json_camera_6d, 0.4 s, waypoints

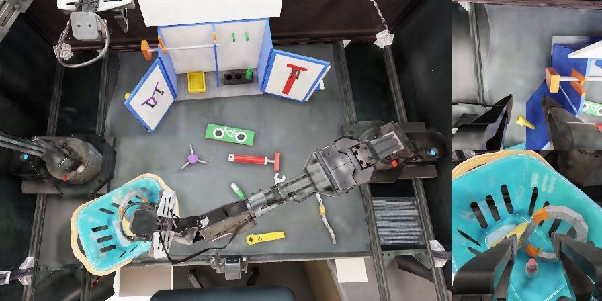R -227 175 644, -87 4 49, 9 -96 25, 32. L -268 -299 619, 1 25 97, 100 -9 1, 32. Camera 814, -1 -25 -97
{"right": {"position": [-0.227, 0.175, 0.644], "rotation": [-0.479, -0.260, -0.838, 0.093, -0.965, 0.247], "gripper": 0.032}, "left": {"position": [-0.268, -0.299, 0.619], "rotation": [-0.086, -0.964, 0.252, 0.996, -0.086, 0.011], "gripper": 0.032}}

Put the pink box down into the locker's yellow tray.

{"right": {"position": [-0.227, 0.159, 0.586], "rotation": [-0.477, -0.260, -0.839, 0.084, -0.964, 0.251], "gripper": 0.033}, "left": {"position": [-0.268, -0.299, 0.618], "rotation": [-0.087, -0.964, 0.252, 0.996, -0.087, 0.010], "gripper": 0.033}}
